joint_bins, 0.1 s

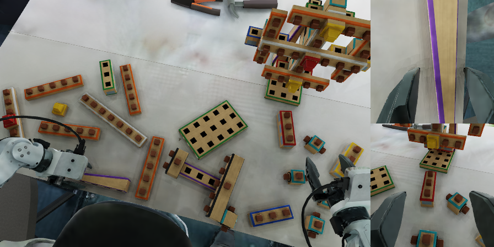R joints -41 -107 91 -15 96 -44 12, 296 -280 141, 90 29 -32, 30 -95 -1, 66. L joints 20 89 2 -10 -23 -8 -63, 160 235 29, 1 -50 -86, -100 -2 1, 44. Camera 90 -33 687, 37 9 -92, 24 -97 0

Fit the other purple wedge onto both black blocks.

128 128 128 128 128 128 128 206 125 126 124 127 130 129 129 138
